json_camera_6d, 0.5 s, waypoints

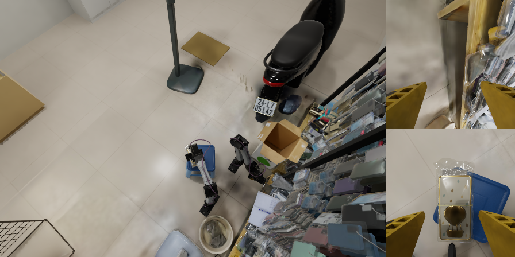R 3 224 1645, -16 3 99, 93 -33 16, 94. L 588 476 1728, 50 67 55, 63 16 -76, 94. Camera 1801, 0 -42 -91
{"right": {"position": [0.003, 0.224, 1.645], "rotation": [-0.335, -0.942, -0.024, 0.928, -0.334, 0.164], "gripper": 0.094}, "left": {"position": [0.588, 0.476, 1.728], "rotation": [0.597, -0.728, 0.337, 0.626, 0.161, -0.763], "gripper": 0.094}}

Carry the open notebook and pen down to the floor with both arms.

{"right": {"position": [0.014, 0.221, 1.587], "rotation": [-0.333, -0.943, -0.010, 0.931, -0.331, 0.153], "gripper": 0.094}, "left": {"position": [0.588, 0.476, 1.727], "rotation": [0.597, -0.728, 0.337, 0.626, 0.159, -0.763], "gripper": 0.094}}
